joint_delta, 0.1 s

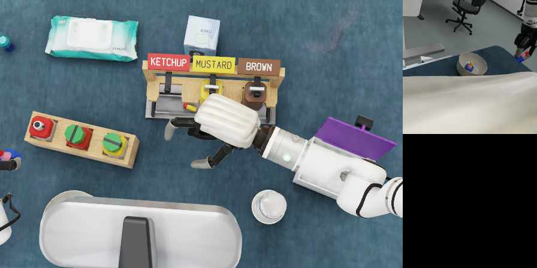R joints 61 -82 9 -81 -103 53 40, 337 59 243, -59 72 -37, 63 70 34, 59, tips -21 88 129, -33 141 146, -32 81 87, -42 81 67, -56 83 55. L joints -32 -51 -38 -118 -50 70 39, 314 403 159, 33 -53 -78, 31 84 -44, 34, tips -3 93 122, 13 128 146, 18 80 84, 35 78 77, 50 82 63. Camera 205 21 1124, 18 1 -98, 5 -100 0

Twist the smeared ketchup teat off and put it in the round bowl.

R500500500500500500500506t500500500i500499500 L408473493503388601476466t500500500i500500500
